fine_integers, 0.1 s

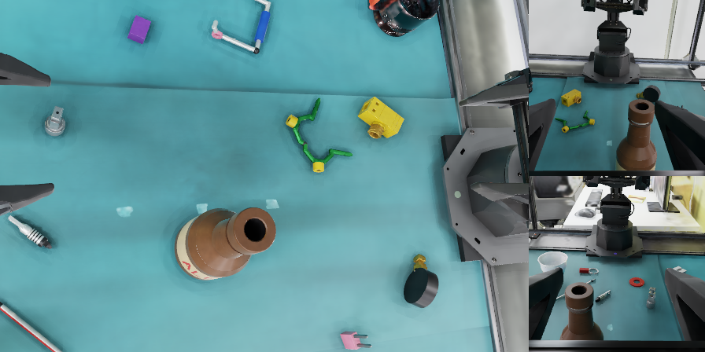R -2 -176 301, 0 100 2, 100 0 3, 68. L 2 188 297, 1 -100 4, -100 -1 2, 68. Camera -114 199 696, 19 -38 -90, -9 -92 37
-230,-17616,30096,-11801,-12130,-12447,6780,239,18795,29699,11986,-11633,12136,6780

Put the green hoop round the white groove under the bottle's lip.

-512,-16733,28517,-12847,-12154,-11258,6236,239,18795,29699,11986,-11633,12136,6780
